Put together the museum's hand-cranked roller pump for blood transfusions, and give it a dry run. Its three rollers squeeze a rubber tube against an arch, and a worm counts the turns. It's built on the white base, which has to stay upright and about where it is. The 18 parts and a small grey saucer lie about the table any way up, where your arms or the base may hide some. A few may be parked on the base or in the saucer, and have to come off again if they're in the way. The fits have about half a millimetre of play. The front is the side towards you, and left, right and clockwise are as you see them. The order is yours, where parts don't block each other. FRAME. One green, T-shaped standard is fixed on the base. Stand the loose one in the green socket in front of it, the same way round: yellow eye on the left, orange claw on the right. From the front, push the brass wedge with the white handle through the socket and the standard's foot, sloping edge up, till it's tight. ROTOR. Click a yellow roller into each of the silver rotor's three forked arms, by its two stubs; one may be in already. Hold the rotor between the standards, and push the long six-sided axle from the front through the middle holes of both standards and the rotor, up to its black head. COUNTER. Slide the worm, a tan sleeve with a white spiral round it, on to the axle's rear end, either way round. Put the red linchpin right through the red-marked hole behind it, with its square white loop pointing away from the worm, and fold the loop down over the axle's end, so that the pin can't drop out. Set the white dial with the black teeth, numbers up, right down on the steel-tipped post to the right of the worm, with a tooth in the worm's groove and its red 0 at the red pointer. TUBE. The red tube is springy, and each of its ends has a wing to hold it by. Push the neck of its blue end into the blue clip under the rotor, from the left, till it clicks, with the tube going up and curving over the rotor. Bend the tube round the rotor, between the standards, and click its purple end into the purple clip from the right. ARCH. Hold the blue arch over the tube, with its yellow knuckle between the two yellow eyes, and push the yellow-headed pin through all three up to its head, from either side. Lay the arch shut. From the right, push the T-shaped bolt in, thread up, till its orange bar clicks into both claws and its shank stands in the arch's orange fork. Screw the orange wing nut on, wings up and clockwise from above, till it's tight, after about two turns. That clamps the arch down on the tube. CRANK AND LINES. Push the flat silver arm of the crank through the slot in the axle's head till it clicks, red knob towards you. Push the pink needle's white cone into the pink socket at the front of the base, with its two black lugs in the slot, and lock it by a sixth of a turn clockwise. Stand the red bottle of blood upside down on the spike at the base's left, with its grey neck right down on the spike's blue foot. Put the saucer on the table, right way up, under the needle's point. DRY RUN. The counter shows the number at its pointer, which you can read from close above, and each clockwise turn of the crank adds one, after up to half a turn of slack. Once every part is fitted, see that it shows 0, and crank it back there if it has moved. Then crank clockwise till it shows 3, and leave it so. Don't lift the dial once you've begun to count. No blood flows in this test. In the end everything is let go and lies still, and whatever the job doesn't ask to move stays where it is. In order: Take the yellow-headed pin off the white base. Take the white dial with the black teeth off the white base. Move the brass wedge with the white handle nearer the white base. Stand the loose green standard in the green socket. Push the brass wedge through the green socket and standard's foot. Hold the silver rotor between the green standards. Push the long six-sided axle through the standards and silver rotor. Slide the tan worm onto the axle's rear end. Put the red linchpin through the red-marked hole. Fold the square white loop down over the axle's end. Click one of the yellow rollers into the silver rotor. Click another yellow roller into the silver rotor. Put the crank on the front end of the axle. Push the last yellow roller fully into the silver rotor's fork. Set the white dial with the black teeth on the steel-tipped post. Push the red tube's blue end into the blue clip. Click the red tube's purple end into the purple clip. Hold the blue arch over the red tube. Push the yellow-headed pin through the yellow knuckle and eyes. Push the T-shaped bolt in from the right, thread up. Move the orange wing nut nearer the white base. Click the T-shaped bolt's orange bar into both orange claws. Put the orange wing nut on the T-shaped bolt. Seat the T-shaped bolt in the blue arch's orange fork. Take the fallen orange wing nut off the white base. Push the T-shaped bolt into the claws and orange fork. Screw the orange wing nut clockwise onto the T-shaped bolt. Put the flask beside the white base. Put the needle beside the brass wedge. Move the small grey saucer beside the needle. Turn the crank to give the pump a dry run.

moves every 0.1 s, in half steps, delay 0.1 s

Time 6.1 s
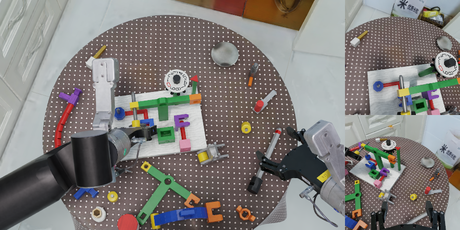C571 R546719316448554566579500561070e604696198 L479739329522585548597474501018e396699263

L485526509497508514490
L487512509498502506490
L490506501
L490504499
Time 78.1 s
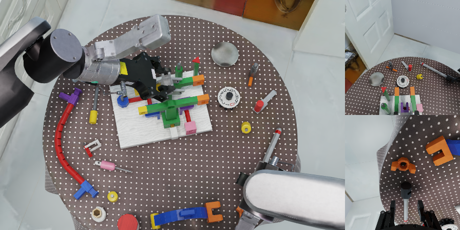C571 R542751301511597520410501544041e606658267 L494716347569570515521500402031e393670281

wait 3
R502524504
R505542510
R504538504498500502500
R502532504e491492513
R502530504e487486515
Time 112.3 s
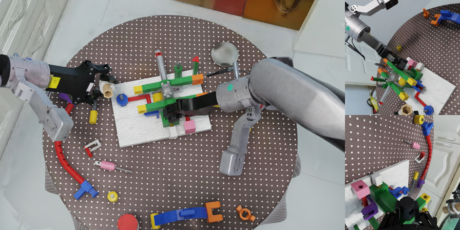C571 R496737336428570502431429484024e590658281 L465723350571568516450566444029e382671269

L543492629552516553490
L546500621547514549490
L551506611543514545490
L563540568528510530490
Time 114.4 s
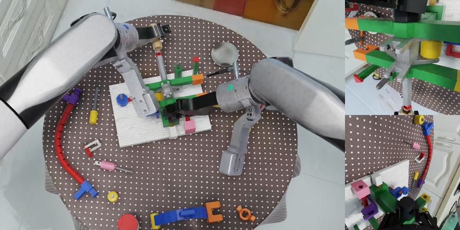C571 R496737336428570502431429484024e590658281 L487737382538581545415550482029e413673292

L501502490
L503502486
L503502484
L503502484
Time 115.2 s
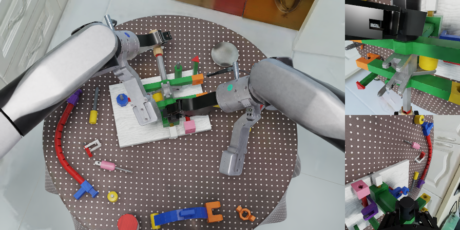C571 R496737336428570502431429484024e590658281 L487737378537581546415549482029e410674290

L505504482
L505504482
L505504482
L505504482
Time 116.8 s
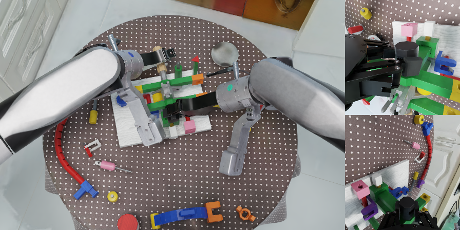C571 R496737336428570502431429484024e590658281 L490737368537581546415550481029e405676287

L507504478
L507504480
L505504480
L505504482
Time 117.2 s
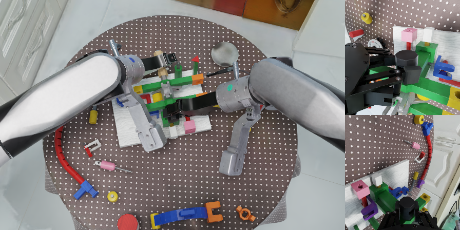C571 R496737336428570502431429484024e590658281 L490737365537581546415550482029e404676287

L505504486
L503504488
L503504490
L501504492
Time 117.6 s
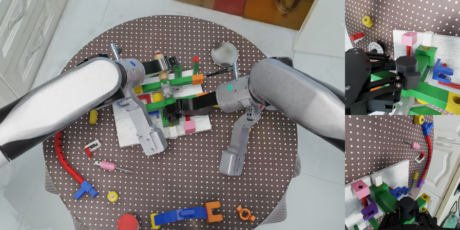C571 R496737336428570502431429484024e590658281 L491737363537581546415550482029e403676286

L502504494
L502504496
L502504496
L502504496
L502504496
L502504496
L502504496
L502504496
L502504496
L502504496500502498516
L502504496500502498516
L500504496500500500514
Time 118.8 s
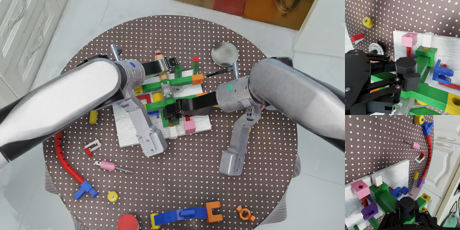C571 R496737336428570502431429484024e590658281 L491737363538581545415550482030e403676286

L498494502
L498494504
L498496504
L498496504
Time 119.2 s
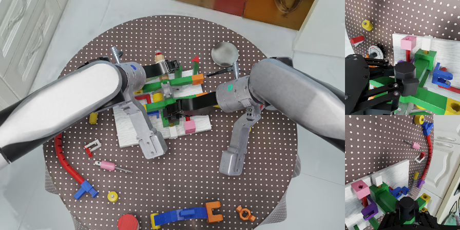C571 R496737336428570502431429484024e590658281 L491738362538581545415550482044e403676286

L496496504
L496496504
L498496504
L498496504
L498496504
L498496504
L498496504
L498496504
L498496504
L498496502
L498496502
L498496502
L500496502
L500496502
L500496502
L500496502
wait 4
R500500500503500488490
R500502500504500474490
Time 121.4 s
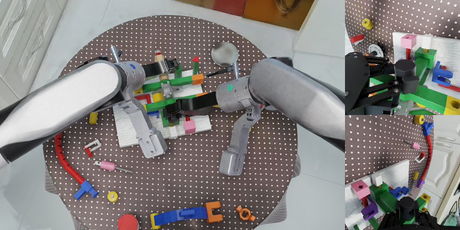C571 R496737336428570502431429484024e590658281 L491737362538581545415550482044e402676286

R502502500509498459490
R502502500511498451490
R502500500509498461490
R500500500506498472490
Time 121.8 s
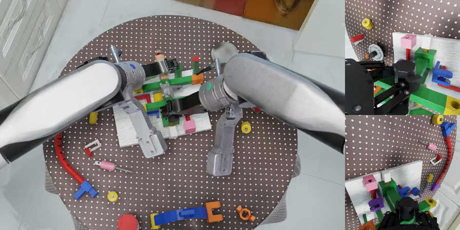C571 R496737336451587506414453481024e584650285 L491737362538581545415550482044e402676286

R500500500503498486490
hold
hold
hold
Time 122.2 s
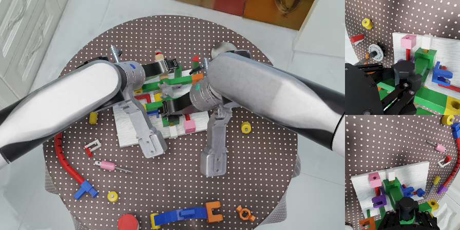C571 R496737337459591508410461480024e581647287 L491737362538581545415550482044e402676286

L491482491
L483466481
L464446474494498506500
L450438467487496515500
L433456454482494523481
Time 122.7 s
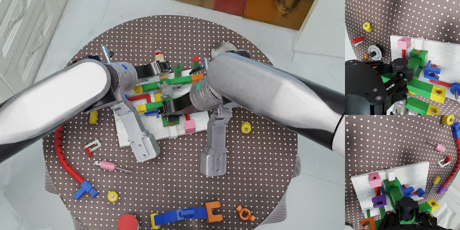C571 R496737337459591508410461480024e581647287 L485730357534584542414546479044e398673284

L418484437478490530481
L415510421480490529487
L418526411482490527500e460458479
L420544409482488523500e462460478
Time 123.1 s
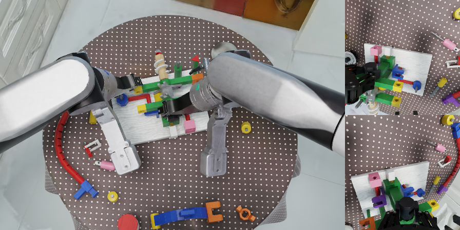C571 R496737337459591508410461480024e581647287 L469728343514594530409524467026e393667282

L418546417481488521500
L431570422477484514500
L441590432475480510500
L456582445478484505500e494494494
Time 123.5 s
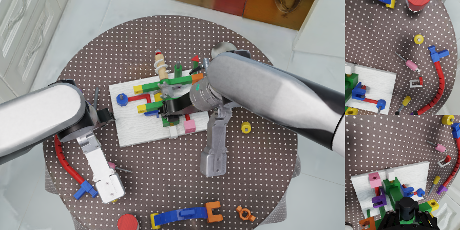C571 R496737337459591508410461480024e581647287 L455740327500599517411508455026e387663278

L467562462482488503500e498482502
L479526489494494504500
L492510499
hold
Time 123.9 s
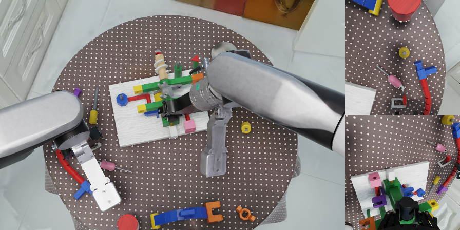C571 R496737337459591508410461480024e581647287 L449750321496600507414501448026e386662277

hold
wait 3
L500524502498500500500
L500542502
L498540498
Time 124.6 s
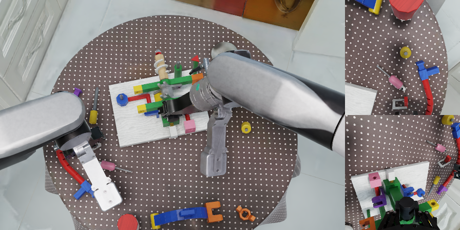C571 R496737337459591508410461480024e581647287 L449752321497600508414501449026e387663278

L498534498498498500500e511488513
L498530500e513482515
L494522504
L498516502
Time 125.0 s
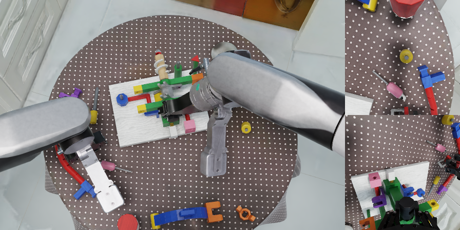C571 R496737337459591508410461480024e581647287 L449759321497600507415501448026e389662280

L498516502
L498516502e509488509
L498516500e511484511
L496512504
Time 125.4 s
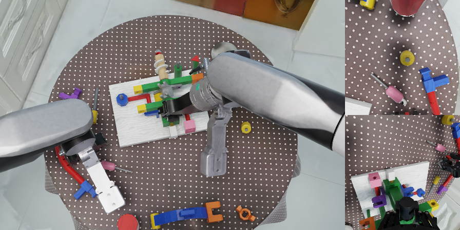C571 R496737337459591508410461480024e581647287 L450762321497600506415501448026e390662281

L496514502
L498510500
L498506500498500500475
L498502502498500500475e504492504
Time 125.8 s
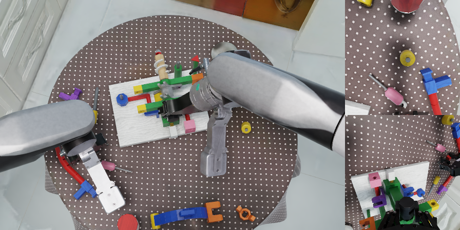C571 R496737337459591508410461480024e581647287 L449764321496600507415500448020e391661282

L498502500498500500485e502492504
L498500500500500500494
L498500500500500500494
L498500500500500500494
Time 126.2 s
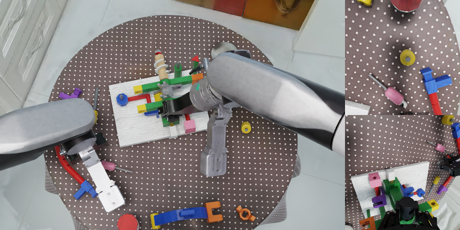C571 R496737337459591508410461480024e581647287 L449764321497600506414500448008e392660283

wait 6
L500476500500498498494
L502450500
L515430517490484477494
L528426532481470455494
L524428555480458445494
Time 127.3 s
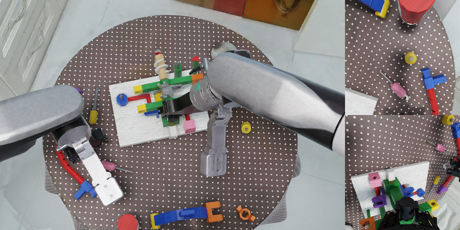C571 R496737337459591508410461480024e581647287 L451757320503600501416504445008e389658281

L530432554478456441494e478498477
L532440562474456440494e493510492
L535444574474456440494
L544456587474456438494
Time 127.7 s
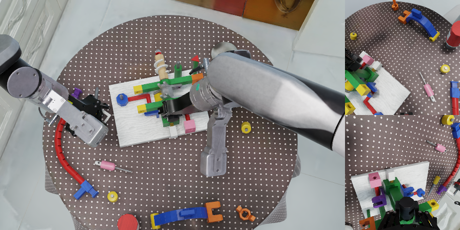C571 R496737337459591508410461480024e581647287 L460741332551585491447523418008e385659277

L552464595474456438494
L557470602472458440494
L561470604472458440494
L573474597472458440494
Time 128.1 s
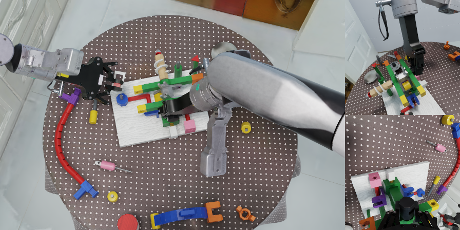C571 R496737337459591508410461480024e581647287 L470731353586552500487521403007e394669282

L580476587472458438494
L568484562479468451494
L553492539484478467494
L525494520491488483494
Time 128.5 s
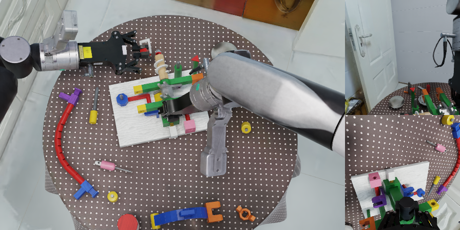C571 R496737337459591508410461480024e581647287 L484726369597518518518503402008e407681286

L510500503498496494494
hold
hold
hold
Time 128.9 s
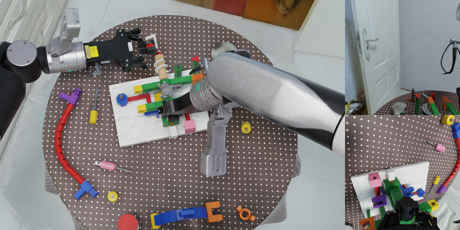C571 R496737337459591508410461480024e581647287 L486725370597514521521500402008e409683286

hold
L504504502498500504494
L506508502497500510494
L506504496499502508494
L503500492
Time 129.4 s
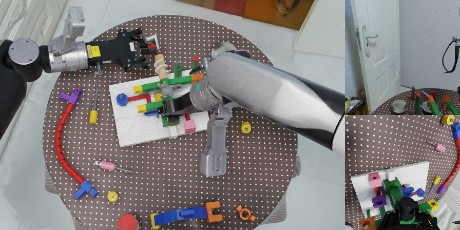C571 R496737337459591508410461480024e581647287 L487726370596517521521500402008e409683286

L500498496
L498496502
L498498504
L498500504
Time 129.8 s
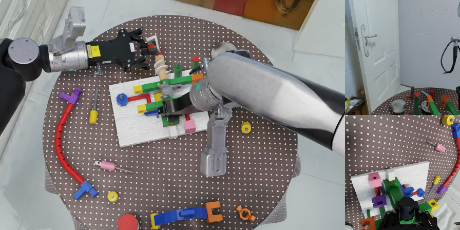C571 R496737337459591508410461480024e581647287 L487726370596518521521500402008e408682286

hold
hold
hold
hold
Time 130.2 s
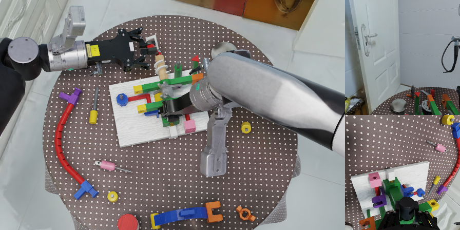C571 R496737337459591508410461480024e581647287 L487726370596518521521500402008e408682286

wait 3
L500502500
L500504500
L502506500
L504508500
L504510500
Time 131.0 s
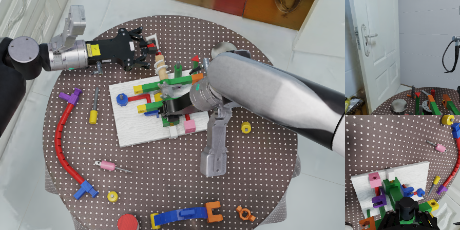C571 R496737337459591508410461480024e581647287 L487726370596518520521500402008e409682286

L504510500
L500500500
L500500500
hold
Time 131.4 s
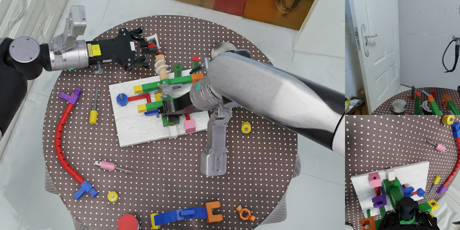C571 R496737337459591508410461480024e581647287 L487726371596518520521500402007e410682287

hold
hold
L496492498
L494484496502498502494
L494494498
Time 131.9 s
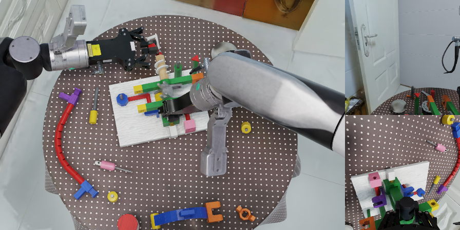C571 R496737337459591508410461480024e581647287 L487725370596518521521500402008e409682286

L498508498
L502510498
L502506496
L500504498
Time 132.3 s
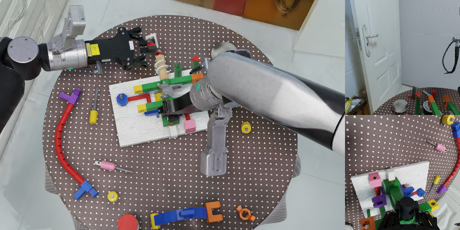C571 R496737337459591508410461480024e581647287 L487725371596518522522501402008e408682286

L502504498
L502504496
L500504496
L500504498
